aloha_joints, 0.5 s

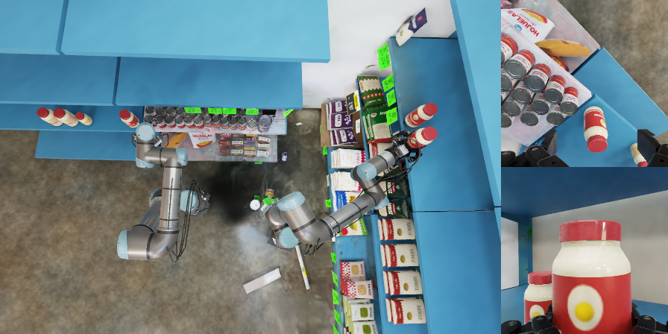R joints 48 -86 98 -191 -88 -180, 602 -649 537, 77 -64 0, -64 -77 1, 70. L joints 106 -122 114 -101 -69 -45, 266 617 305, 20 43 -88, -90 43 0, 87. Camera -18 -3 1656, 21 2 -98, 33 -94 5
[1.854, -2.125, 1.984, -1.771, -1.210, -0.782, 0.99, 0.841, -1.509, 1.704, -3.333, -1.533, -3.142, 0.80]

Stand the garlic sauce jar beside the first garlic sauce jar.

[1.273, -2.267, 1.944, -1.258, -0.997, -1.470, 1.00, 0.841, -1.509, 1.704, -3.333, -1.533, -3.142, 0.34]
